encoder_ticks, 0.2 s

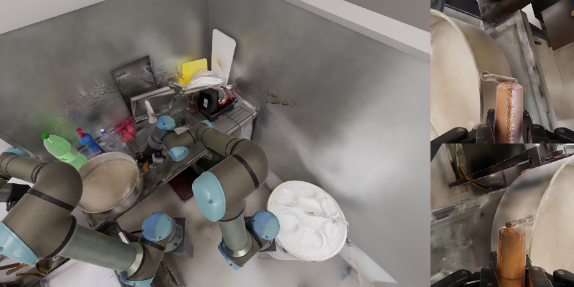R joints 125 -73 107 -132 -57 17, 310 345 160, -22 52 -82, -31 76 57, 26. L joints 160 -63 83 -82 -113 54, 157 728 164, 21 -53 -82, -31 76 -57, 30. Camera -173 -19 1099, 54 0 -84, -1 -100 -1
3473,1215,3262,542,1401,2236,26,3865,1326,2991,1117,761,2662,30

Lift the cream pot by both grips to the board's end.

3472,1217,3265,529,1403,2237,0,3867,1329,2994,1107,761,2662,0
